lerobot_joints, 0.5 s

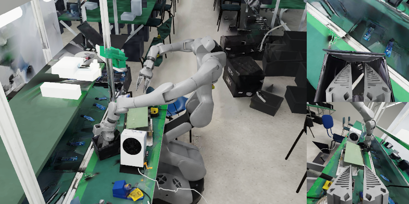R joints -111 -68 22 -132 30 -18 50, 427 -112 230, 36 74 -56, 92 -18 35, 47. L joints 3 33 105 -50 -145 30 43, 716 289 38, 38 8 -92, 43 -90 10, 49. Camera 502 1573 1275, -8 -82 -56, -100 10 0
{"right_j1.pos": -111.4, "right_j2.pos": -68.1, "right_j3.pos": 22.2, "right_j4.pos": -132.2, "right_j5.pos": 29.6, "right_j6.pos": -17.9, "right_j7.pos": 50.0, "right_grip.pos": 39, "left_j1.pos": 3.1, "left_j2.pos": 33.0, "left_j3.pos": 104.9, "left_j4.pos": -50.5, "left_j5.pos": -145.4, "left_j6.pos": 29.6, "left_j7.pos": 43.3, "left_grip.pos": 41}

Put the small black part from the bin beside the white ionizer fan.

{"right_j1.pos": -111.4, "right_j2.pos": -68.1, "right_j3.pos": 22.2, "right_j4.pos": -132.2, "right_j5.pos": 29.6, "right_j6.pos": -17.9, "right_j7.pos": 50.0, "right_grip.pos": 40, "left_j1.pos": 3.8, "left_j2.pos": 31.9, "left_j3.pos": 105.3, "left_j4.pos": -49.0, "left_j5.pos": -144.8, "left_j6.pos": 29.3, "left_j7.pos": 42.6, "left_grip.pos": 42}
